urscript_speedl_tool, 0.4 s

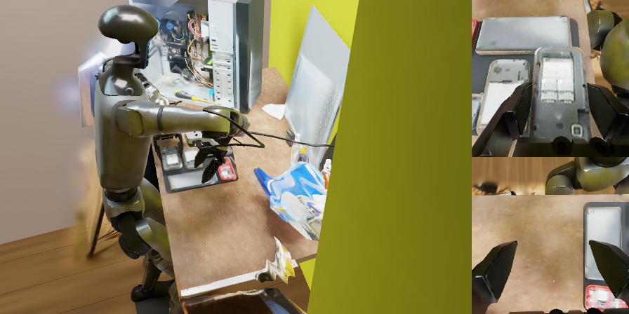R -103 808 937, -51 81 -30, -31 15 94, 80. L -210 885 1097, 19 70 -69, -97 2 -24, 57. Camera 917, 0 63 78, 100 1 0

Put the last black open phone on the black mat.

speedl(in_tool([-0.001, -0.001, 0.000, 0.00, 0.00, 0.00]), a=5) # right
rq_move(1) # right
speedl(in_tool([-0.012, 0.000, 0.011, 0.00, 0.00, 0.00]), a=5) # left
rq_move(113) # left
